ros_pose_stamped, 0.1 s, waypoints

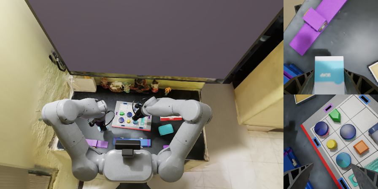R 346 -22 140, 6 44 -90, 71 -65 -27, 53. L 273 215 107, -18 6 -98, 82 56 -12, 36. Camera -88 -43 1285, 48 -2 -88, 1 -100 2
right_pose: {position: {x: 0.3456, y: -0.0221, z: 0.1402}, orientation: {x: -0.901, y: -0.372, z: -0.113, w: 0.195}}
right_gripper: {position: 0.0531}
left_pose: {position: {x: 0.2726, y: 0.2153, z: 0.1072}, orientation: {x: -0.468, y: -0.878, z: 0.015, w: 0.097}}
left_gripper: {position: 0.0360}

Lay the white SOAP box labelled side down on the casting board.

right_pose: {position: {x: 0.3453, y: -0.0304, z: 0.1762}, orientation: {x: -0.851, y: -0.365, z: -0.189, w: 0.326}}
right_gripper: {position: 0.0547}
left_pose: {position: {x: 0.2876, y: 0.1857, z: 0.1419}, orientation: {x: -0.466, y: -0.874, z: 0.139, w: 0.002}}
left_gripper: {position: 0.0250}
